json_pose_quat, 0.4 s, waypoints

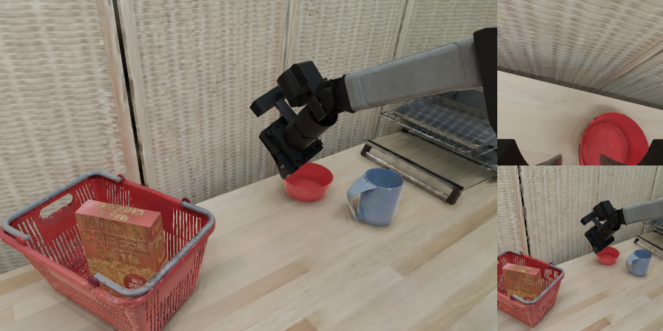R 507 20 90, 65 -6 -75, 17 -96 23, 43. Camera 4 465 497, 72 -47 -51, -55 -84 1
{"arm": {"position": [0.507, 0.020, 0.090], "rotation": [0.077, 0.929, 0.122, 0.342], "gripper": 0.043}}

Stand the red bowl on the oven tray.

{"arm": {"position": [0.512, 0.007, 0.026], "rotation": [0.072, 0.946, 0.119, 0.293], "gripper": 0.044}}
